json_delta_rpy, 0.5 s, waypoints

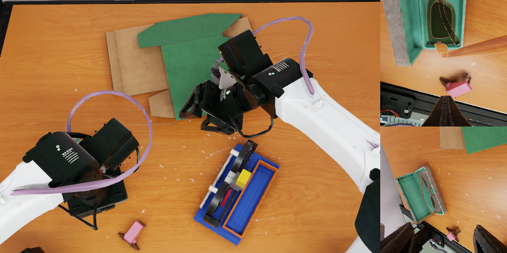R 308 -2 156, 0 67 -74, -17 -73 -66, 56. L 146 173 123, -1 0 -100, 32 -95 -1, 0. Camera -7 -6 850, 40 2 -92, 0 -100 -2

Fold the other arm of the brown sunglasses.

{"right": {"position": {"x": 0.0, "y": 0.0, "z": -0.1}, "grip": 0.61}, "left": {"position": {"x": 32.9, "y": 10.5, "z": -4.2}, "rotation": {"roll": -0.4, "pitch": -0.4, "yaw": 0.0}}}
